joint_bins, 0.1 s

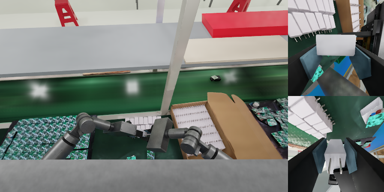R joints 106 -98 39 81 25 -55 -24, 331 -8 148, 22 68 -70, -95 32 1, 29. L joints -91 -100 130 -97 -27 73 -26, 329 33 163, 3 -73 -69, -21 -68 70, 51. Torso joints 138. Base. Camera 74 1 851, 59 -1 -81, 0 -100 1

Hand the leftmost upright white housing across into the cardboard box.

128 128 128 128 128 128 128 60 129 128 128 127 129 127 127 136 128 128 128 128
